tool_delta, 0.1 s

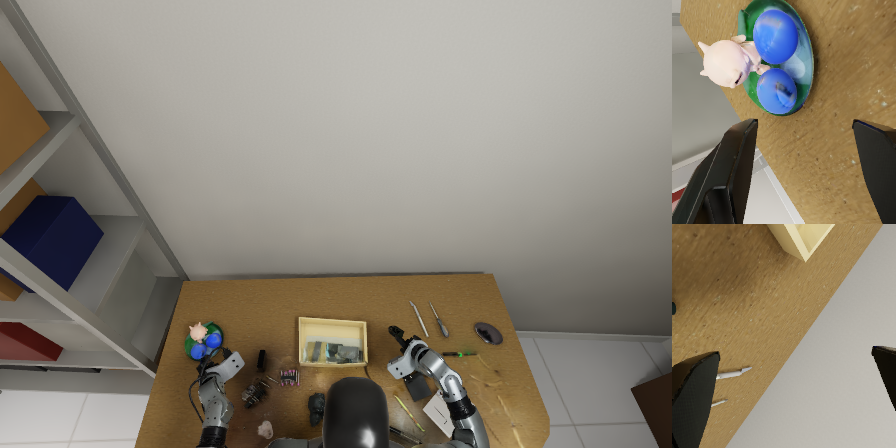R 197 972 380, -31 71 64, -60 -66 45, 81. L -360 1032 321, -34 72 60, 46 69 -56, 50. Camera 1123, 1 76 65, 100 -1 0

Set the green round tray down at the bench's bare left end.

R500500500500500500501 L500496498501501499501
